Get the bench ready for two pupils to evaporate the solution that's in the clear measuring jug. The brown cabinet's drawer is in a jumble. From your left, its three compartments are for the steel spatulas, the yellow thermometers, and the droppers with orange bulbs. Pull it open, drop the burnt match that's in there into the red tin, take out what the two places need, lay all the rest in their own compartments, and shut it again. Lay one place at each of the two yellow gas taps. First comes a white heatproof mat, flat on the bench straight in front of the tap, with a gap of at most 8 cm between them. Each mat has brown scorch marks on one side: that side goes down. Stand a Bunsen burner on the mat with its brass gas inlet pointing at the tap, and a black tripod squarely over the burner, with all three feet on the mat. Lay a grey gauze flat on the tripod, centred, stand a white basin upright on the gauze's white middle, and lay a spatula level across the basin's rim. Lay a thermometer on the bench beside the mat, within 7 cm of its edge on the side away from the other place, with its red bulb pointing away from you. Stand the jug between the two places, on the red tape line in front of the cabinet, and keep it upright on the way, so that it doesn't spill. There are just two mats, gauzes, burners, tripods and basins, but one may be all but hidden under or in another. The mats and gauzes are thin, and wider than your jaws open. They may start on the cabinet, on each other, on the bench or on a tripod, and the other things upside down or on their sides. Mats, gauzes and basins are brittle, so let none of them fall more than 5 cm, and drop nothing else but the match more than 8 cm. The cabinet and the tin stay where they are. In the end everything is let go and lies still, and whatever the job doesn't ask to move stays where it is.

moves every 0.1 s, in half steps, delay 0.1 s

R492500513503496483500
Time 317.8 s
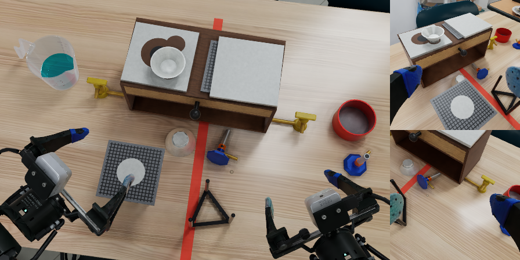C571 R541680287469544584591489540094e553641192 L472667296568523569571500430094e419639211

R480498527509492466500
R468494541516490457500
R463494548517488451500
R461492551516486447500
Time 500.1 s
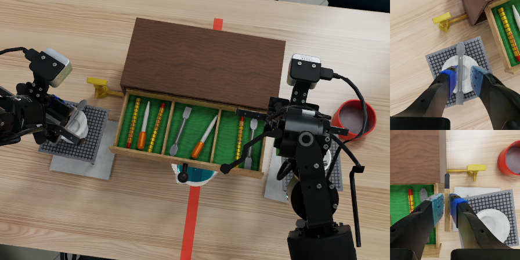C571 R547684319511587548597500477005e547656243 L449683319527586542584500446014e415645247

R630520527500520500496
R617548522498518502496
R606572520498518502496
R587596515496516503496
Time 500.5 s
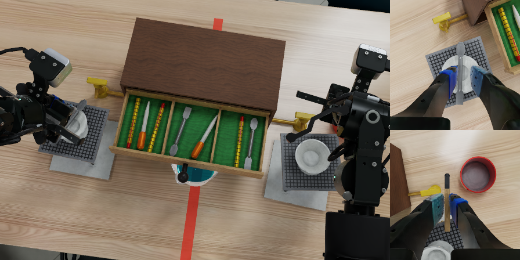C571 R571692325518586547594500465005e552652248 L449683319527586542584500446014e415645247

R576606510496514503496
R545592501497508505496
R514576496497504505496
R496542499499500504518
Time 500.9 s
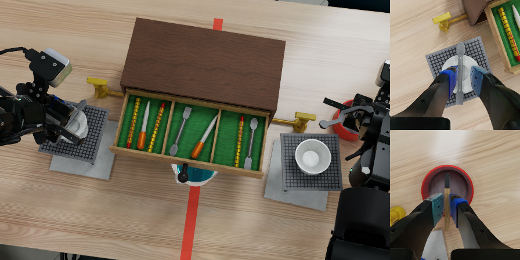C571 R583710327521586546591499459005e553649254 L449683319527586542584500446014e415645247

R491516497497500505518
R494504501498500502512
R494500503
R492504499
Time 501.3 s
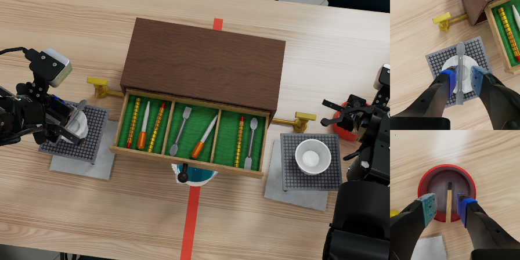C571 R582711327521587545591500459021e552648256 L449683319527586542584500446014e415645247

R492504499
R494504501
R496480501
R498456500
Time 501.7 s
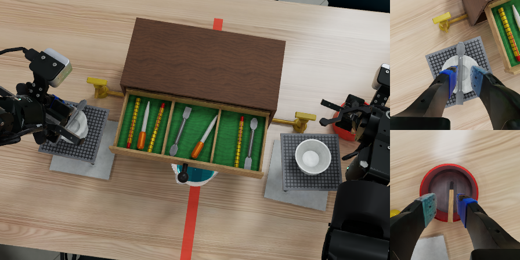C571 R581711327519588544592501460021e552648256 L449683319527586542584500446014e415645247

R505444505
R508450501
R506474499
R506490499
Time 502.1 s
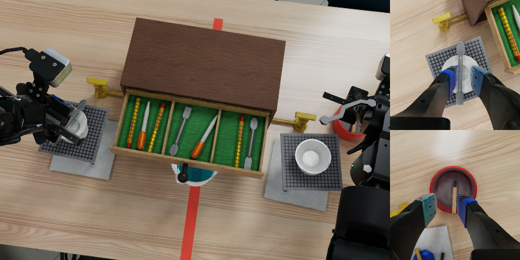C571 R581702328519587545592500461021e553649253 L449683319527586542584500446014e415645247

R506498497
R506500497
R508498497
R506498499
R506500497
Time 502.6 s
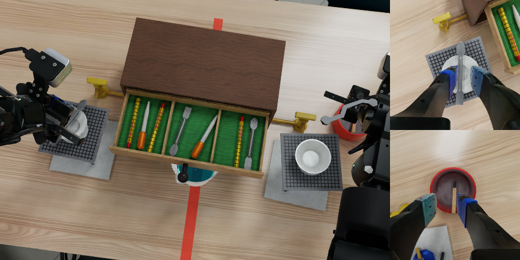C571 R581702327520587545592500460021e553649253 L449683319527586542584500446014e415645247

hold
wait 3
R497504494504512512500
R496506486506522523500
R493512481507532533493
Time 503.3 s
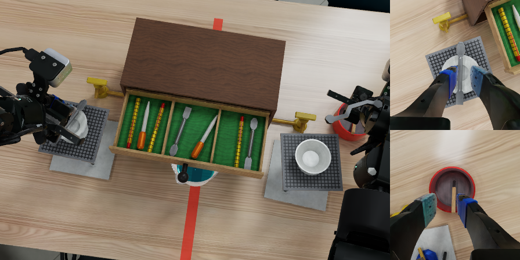C571 R581702326516588545588508453021e553650252 L449683319527586542584500446014e415645247

R491512479510538539493
R488514478510538541491
R488514478510538541494
R488514478510538541495
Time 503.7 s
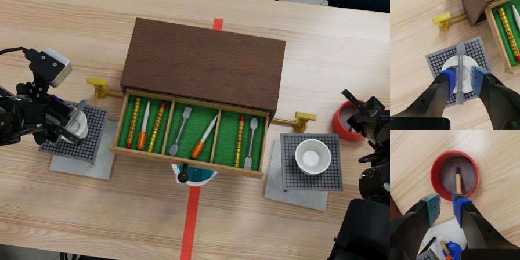C571 R580705321505587549565535432010e551652249 L449683319527586542584500446014e415645247

R488514478510538541500
R488514478510538541500
R489514479510538541500
R492530487506524525494
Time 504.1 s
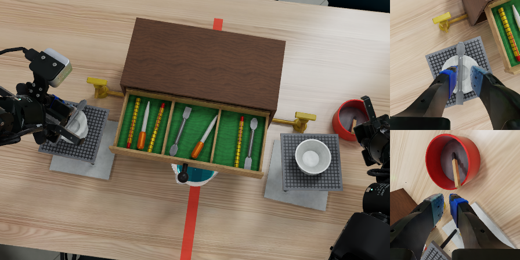C571 R579707316494583556530555422006e549654246 L449683319527586542584500446014e415645247

R495546493502510512494
R491532497501502506500
R492508503
R497498507
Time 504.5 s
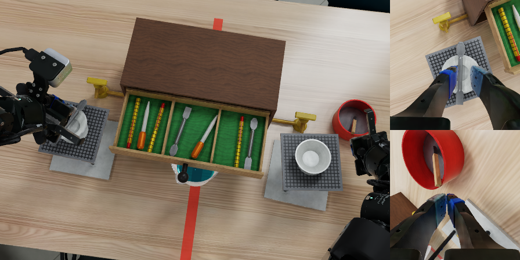C571 R578714314492583556523556420000e548655246 L449683319527586542584500446014e415645247

R497498507
R497496507
R497496507
R497500505
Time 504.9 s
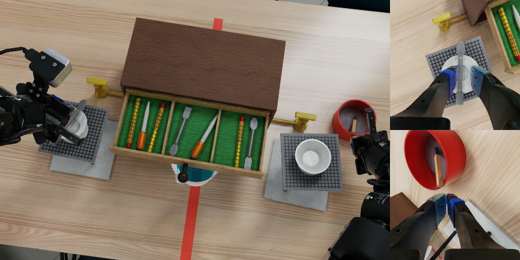C571 R578713315492582556524556421000e548655246 L449683319527586542584500446014e415645247

hold
hold
hold
hold
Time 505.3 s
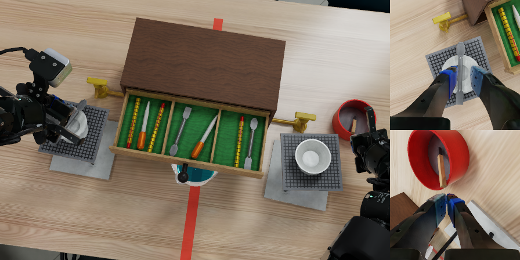C571 R578713315492582557524557421000e549654248 L449683319527586542584500446014e415645247

R502508510
R505514519
R510510523
R516504522
R510482511
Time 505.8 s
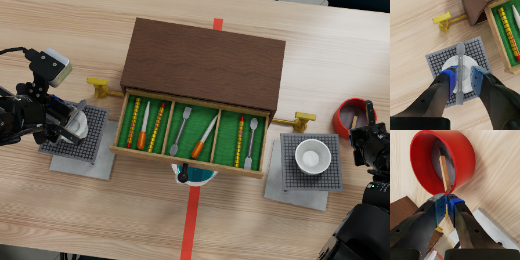C571 R579714321491581558522558422000e550652251 L449683319527586542584500446014e415645247

R504462499
R506458497
R500464498
R500480498
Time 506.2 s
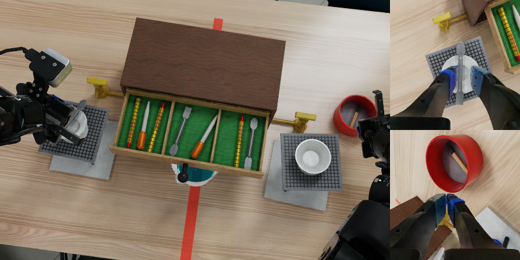C571 R580706321492581558522558422000e550652251 L449683319527586542584500446014e415645247

R499496496
R497504496
R497504496
R497504496
R497504496
R497502496
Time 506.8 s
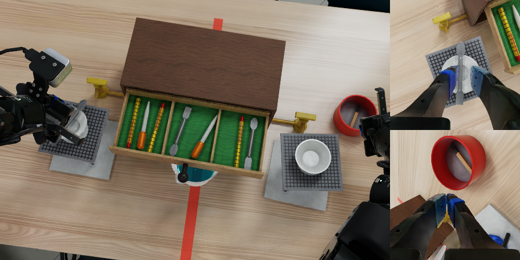C571 R580706321492581558523558422000e550652250 L449683319527586542584500446014e415645247

hold
hold
hold
R504516512497506492500
R508530523498512486500
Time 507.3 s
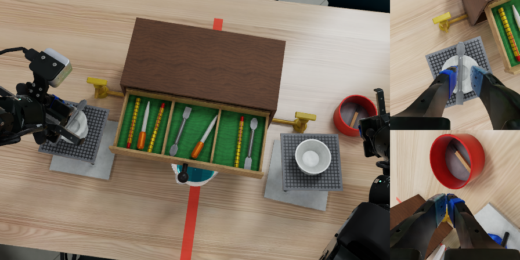C571 R581707321496582557524556421000e549652251 L449683319527586542584500446014e415645247

R500536528500514486500
R502538528500514486500
R501534518499506492500
R497528509
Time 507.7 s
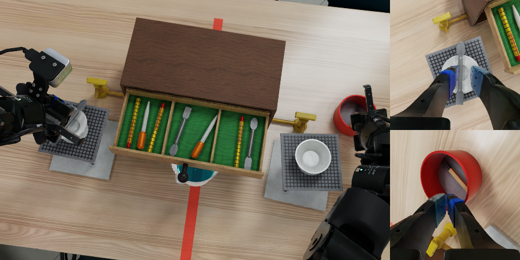C571 R581715326508583556522553418000e548650256 L449683319527586542584500446014e415645247

R499516494
R502504484
R499502480
R493502483
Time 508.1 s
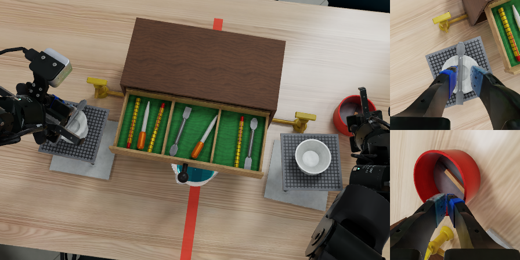C571 R581716325508582556523553419000e548650256 L449683319527586542584500446014e415645247

R496478490
R500454498
R503442504
R505440503
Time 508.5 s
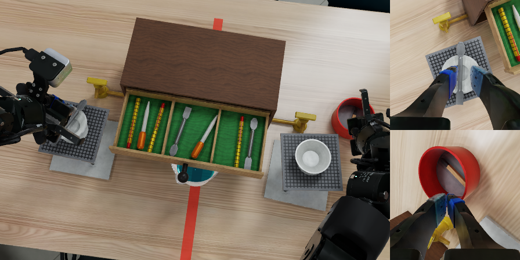C571 R580709323507583555521553418000e546653252 L449683319527586542584500446014e415645247

R500466500
R500490500
R500500500
R498502500
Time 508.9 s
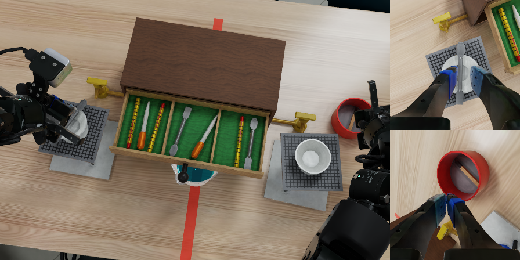C571 R580705323508582556522554419000e545654250 L449683319527586542584500446014e415645247

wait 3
R472480504498486490514
R445458511495472483506
R418438521496456476500
R410428522495450470500
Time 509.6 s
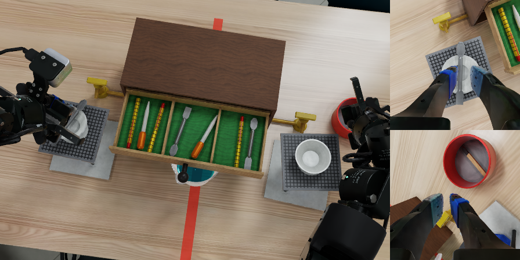C571 R571699325507584554542547422003e543656248 L449683319527586542584500446014e415645247

R403434511495448468505
R397442502495448468506
R398458483495448470505e483510482
R397466473495448470500e481512481
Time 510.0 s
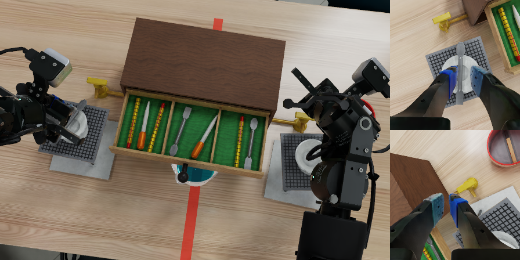C571 R552687324507585552576529442007e542657245 L449683319527586542584500446014e415645247

R390482456493448471500
R386488445493446471500
R389500438493446471506
R396504439494448473506
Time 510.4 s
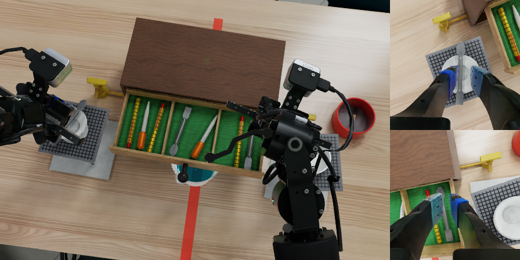C571 R530685314507586550596508473009e540659240 L449683319527586542584500446014e415645247

R435522461496470484500
R474532488499488496500e481506479
R500524498e486504486
R502510498
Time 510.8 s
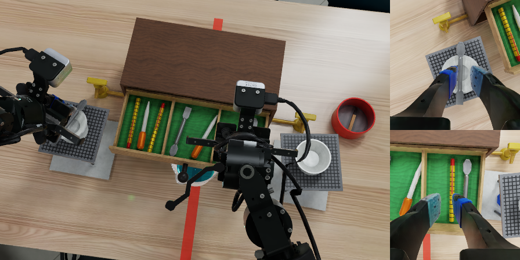C571 R521690309506587549599500487012e538660236 L449683319527586542584500446014e415645247

R504500501
R504498501
hold
hold
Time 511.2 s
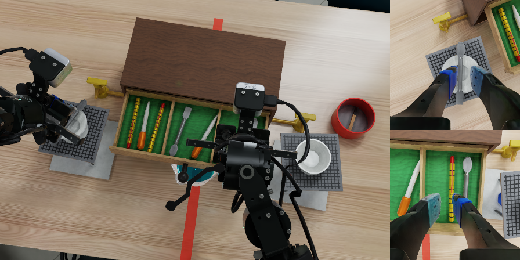C571 R521690309506587549599500487012e537660236 L449683319527586542584500446014e415645247

hold
hold
R503524506500502500500
R506548511500504500500
R505556505
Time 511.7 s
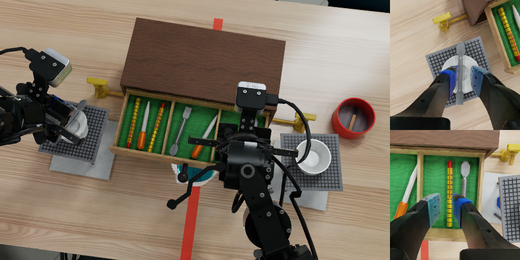C571 R522694311507586550599500486012e537660235 L449683319527586542584500446014e415645247

R504548501
R502532500
R497524494
R497514494
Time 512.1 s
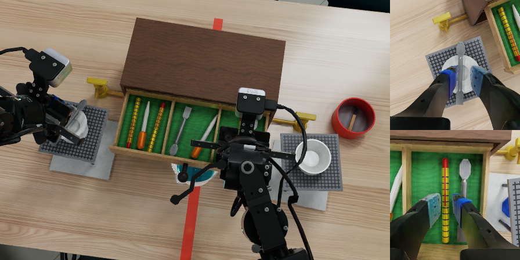C571 R523700311508586550599500485012e536661234 L449683319527586542584500446014e415645247

R497506496
R497506496498502500487
R497506496498502500487
R497506494496500501494
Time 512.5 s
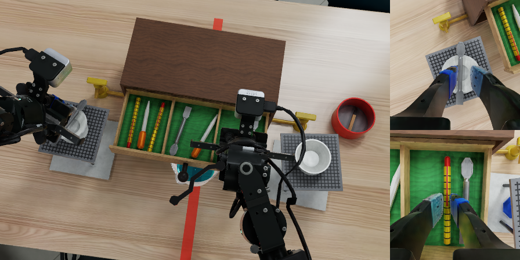C571 R523700312508586551599500485007e536661234 L449683319527586542584500446014e415645247

R497506494496500501494
R499504496496500501494
R499482496
R499460496
R501446506
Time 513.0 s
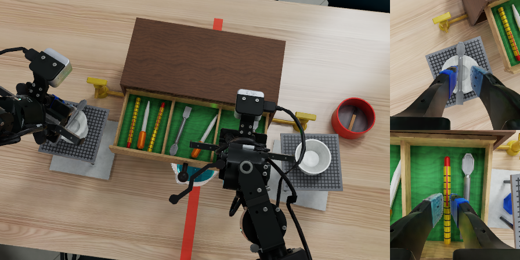C571 R523699310508588547599500485007e536661235 L449683319527586542584500446014e415645247

R501444506
R501462508506500499494
R501480508
R503490508
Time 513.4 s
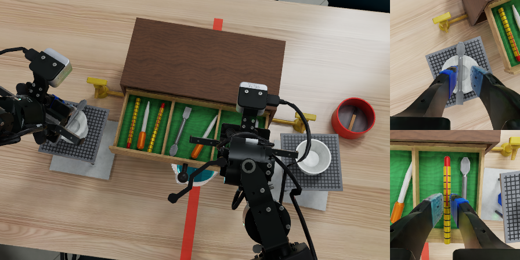C571 R522693310507588547599500485007e537660236 L449683319527586542584500446014e415645247

R503492508
R503490508
R503492506
R501494506
R500498502
hold
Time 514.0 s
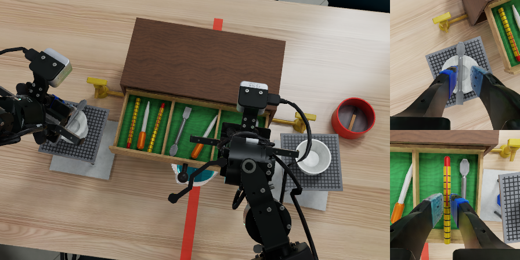C571 R523692310507588548599500485007e537660236 L449683319527586542584500446014e415645247

hold
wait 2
R517480493509502505494
R535460489517504507494
R573470475533508515494
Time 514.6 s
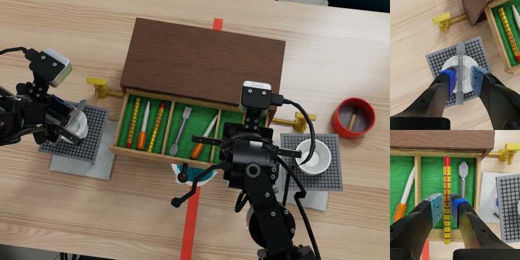C571 R526688310506584554599504484007e540659230 L449683319527586542584500446014e415645247

R600488464546510521494
R625504446535512519494
R627504444523508517494
R632498449502502512494
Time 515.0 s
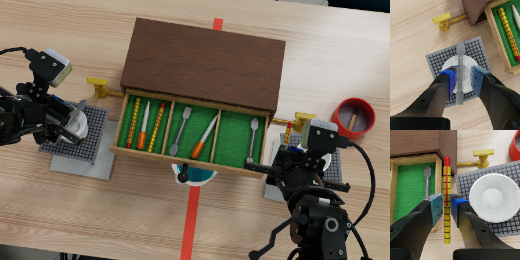C571 R546686302495566575595525483007e548655211 L449683319527586542584500446014e415645247

R633502447481498507494
R628520452468494503494
R623540455460492502494
R582580469468494503494
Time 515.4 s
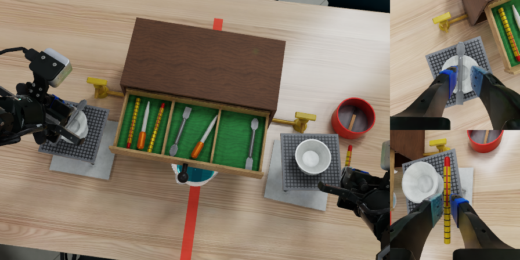C571 R569691291487580558595527483007e558649209 L449683319527586542584500446014e415645247

R552608486484498500494
R510632488490498504494
R498634490494502503494
R491604495
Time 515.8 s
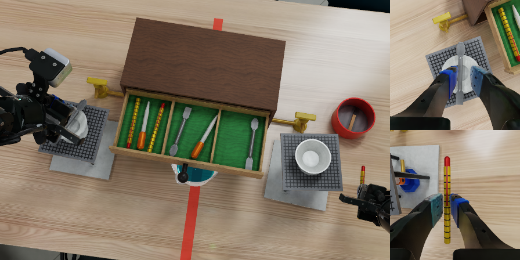C571 R577713290488584554595525482007e560650216 L449683319527586542584500446014e415645247

R493576495
R498546498
R496528499
R496514499500498502514
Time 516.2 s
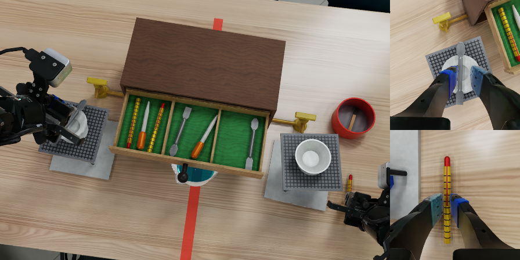C571 R577724289488584553595525481007e558653222 L449683319527586542584500446014e415645247

R494506499500498502507
R495504497
R497506496
R495504497
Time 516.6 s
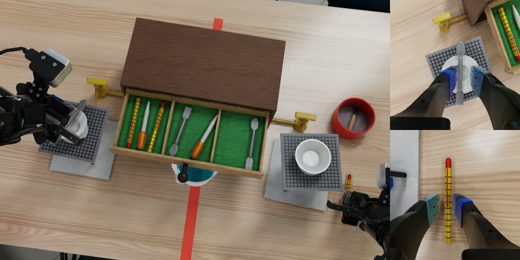C571 R576724290487583554595526483014e558653223 L449683319527586542584500446014e415645247

R495504495
R495504497
R497478496
R496452499
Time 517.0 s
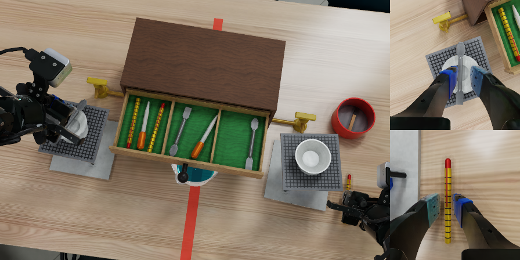C571 R575724289486584552595526483014e558652221 L449683319527586542584500446014e415645247

R502440502
R511438508
R509464505
R507484505
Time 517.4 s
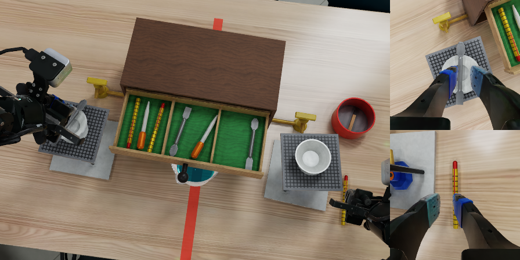C571 R575714289486584552595526483014e559651217 L449683319527586542584500446014e415645247

R504494501
R506494501
R506494501
R504496501
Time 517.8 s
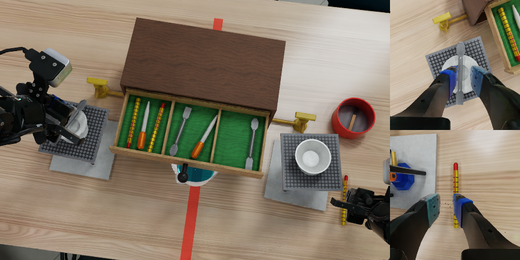C571 R575714289486584552595526483014e559651217 L449683319527586542584500446014e415645247

hold
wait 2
R502462502
R502424500
R497388509
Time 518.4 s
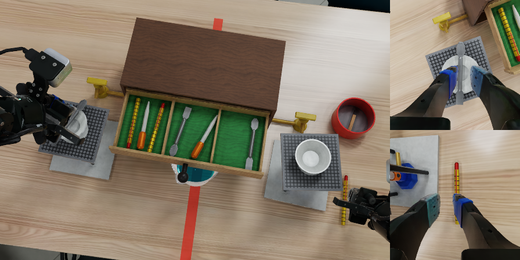C571 R576707289486584552595527482014e561649215 L449683319527586542584500446014e415645247

R487374510
R449394526502500490500
R417420539500500484500
R380462549498496486500
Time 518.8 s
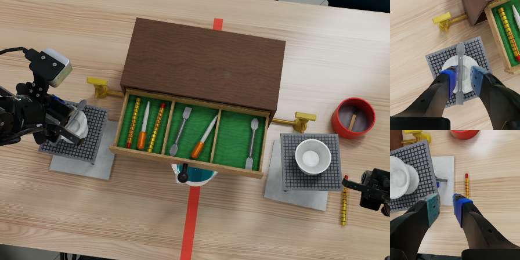C571 R568686292493586551596520479014e562648215 L449683319527586542584500446014e415645247

R373484558500498484500
R363498554498496486500
R363496556500496486500e462530593
R369500555498498486500
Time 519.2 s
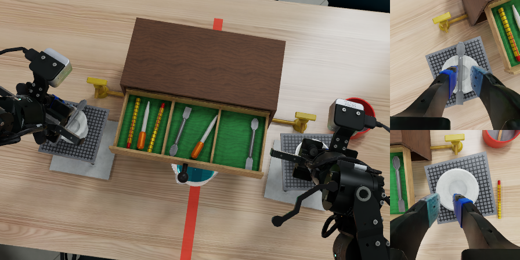C571 R544684304505587549597507477014e556654227 L449683319527586542584500446014e415645247

R374506552498496486500
R424522530499496492500e429524539
R469536509e443522495
R497530496
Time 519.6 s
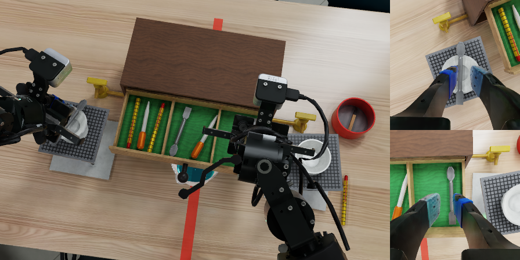C571 R528688310510587549598501479014e546658239 L449683319527586542584500446014e415645247

R500510498
hold
R499498504
R499498504
R499498504
hold
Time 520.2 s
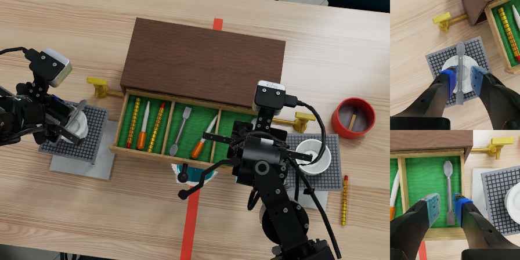C571 R528690310510587548598501478014e544659237 L449683319527586542584500446014e415645247

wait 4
R500524500500496498500
R500548502500494498500
R497558494496494501500
R497554492494496501500e473510482
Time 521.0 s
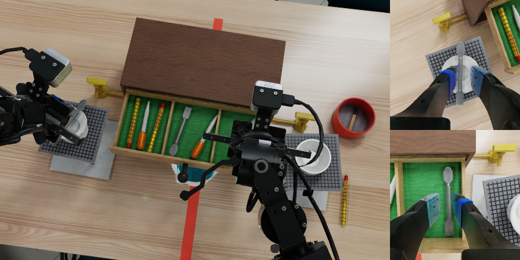C571 R528696311510586550598500482014e542659236 L449683319527586542584500446014e415645247

R499538492e471508484
R498528490
R501514494
R499506496
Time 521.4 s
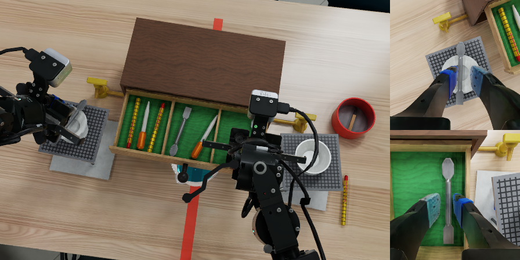C571 R528700311509586549598500482014e539660234 L449683319527586542584500446014e415645247

R499506494498500500486
R499506494498500500486
R499506494498500500494
R499506494498500500494
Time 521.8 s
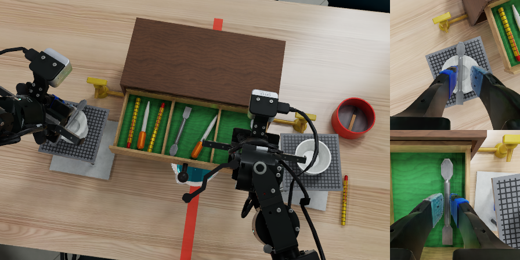C571 R528700311509586550598500482007e539660234 L449683319527586542584500446014e415645247

R499504494498500500494
R499482496
R499460496
R501446504
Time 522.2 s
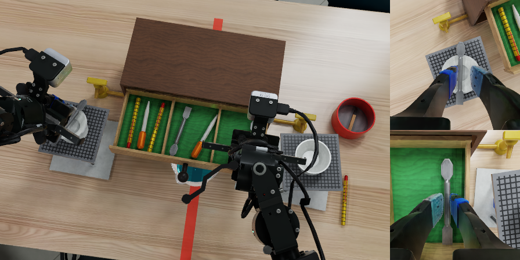C571 R528698309509588547598499482007e540660234 L449683319527586542584500446014e415645247

R501446506
R501466506
R501482506e492502501
R501490506e492502499
